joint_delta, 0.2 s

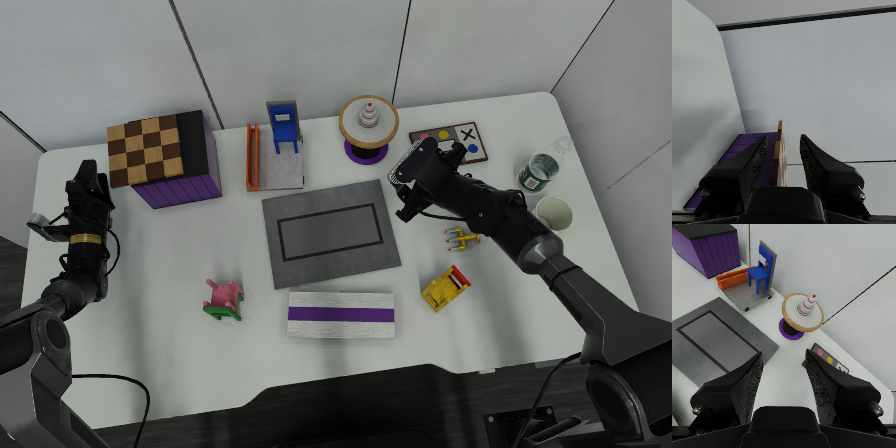R joints 14 101 -68 26 17 -56, 458 -156 177, 67 31 -68, 63 -72 29, 53. L joints 17 128 -63 20 -61 -93, 550 417 128, 100 2 -3, 3 -11 99, 42. Camera 109 12 860, 36 -4 -93, -12 -99 0

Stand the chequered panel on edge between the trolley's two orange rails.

R500500500500500500499 L492515517512461471499
